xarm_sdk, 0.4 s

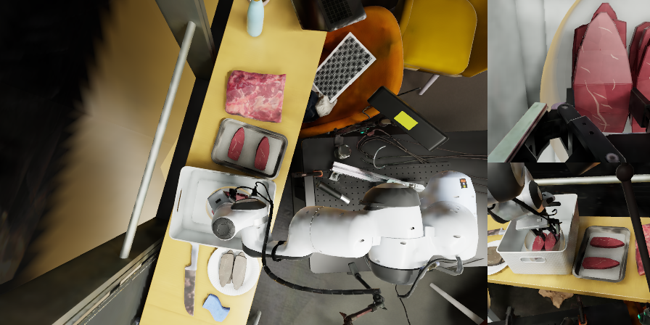R 661 -17 69, -3 -12 -99, 20 97 -12, 56. Camera 603 -141 1175, 0 -3 -100, -100 2 0
arm.set_servo_cartesian([660.8, -16.5, 69.0, -172.9, -0.2, 168.6])
arm.set_gripper_position(538)

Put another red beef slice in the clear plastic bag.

arm.set_servo_cartesian([657.9, -15.8, 70.9, -173.0, -0.4, 168.7])
arm.set_gripper_position(664)
